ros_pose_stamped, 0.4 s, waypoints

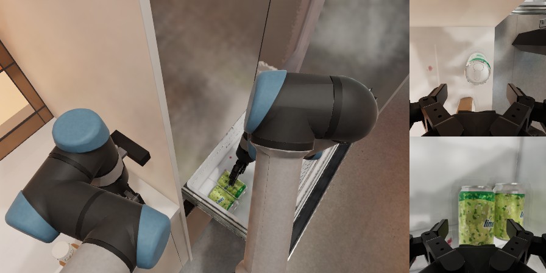R 483 -312 91, -23 35 -91, -51 75 42, 85. L 384 68 480, 0 0 -100, -85 -52 0, 85. Camera 70 -8 1152, 50 -21 -84, -39 -92 0
right_pose: {position: {x: 0.4826, y: -0.3120, z: 0.0913}, orientation: {x: 0.287, y: -0.933, z: -0.207, w: 0.060}}
right_gripper: {position: 0.0848}
left_pose: {position: {x: 0.3838, y: 0.0675, z: 0.4799}, orientation: {x: 0.872, y: -0.489, z: 0.000, w: 0.002}}
left_gripper: {position: 0.0846}

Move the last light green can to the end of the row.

right_pose: {position: {x: 0.5696, y: -0.4032, z: 0.0928}, orientation: {x: 0.320, y: -0.944, z: -0.075, w: -0.007}}
right_gripper: {position: 0.0850}
left_pose: {position: {x: 0.3838, y: 0.0675, z: 0.4798}, orientation: {x: 0.872, y: -0.489, z: 0.000, w: 0.002}}
left_gripper: {position: 0.0848}
